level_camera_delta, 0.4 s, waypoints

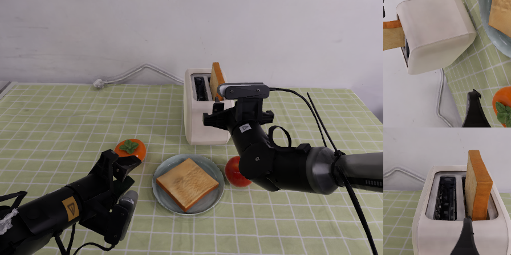R 94 322 440, -10 17 98, 99 2 10, 52. L -113 383 285, 47 41 78, -33 90 -27, 44. Camera 532, 1 68 74, 100 -2 0

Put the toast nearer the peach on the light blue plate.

R498497501502500500490 L490502500499496500501
